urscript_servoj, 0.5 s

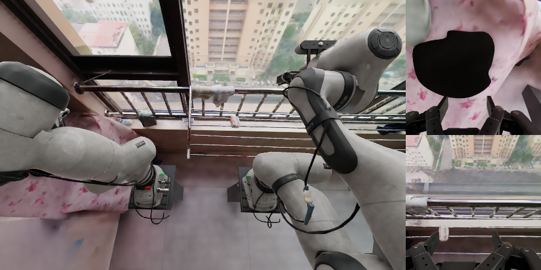R joints -1 -65 -8 -163 -5 127 -5, 351 -349 1254, 49 0 -87, 0 -100 0, 89. L joints 40 -9 28 -152 44 151 6, 153 737 1023, -15 31 -94, 37 -86 -35, 69. Camera -119 2 1768, 40 2 -92, 3 -100 -1
servoj([-0.0207, -1.1354, -0.1428, -2.8425, -0.0915, 2.2244, -0.0953]) # right
rq_move(0) # right
servoj([0.6929, -0.1626, 0.4925, -2.6590, 0.7596, 2.6327, 0.1119]) # left
rq_move(58) # left

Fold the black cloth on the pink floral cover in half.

servoj([0.7204, 0.0224, 0.4243, -2.6303, 1.1978, 2.7307, -0.3761]) # left
rq_move(59) # left
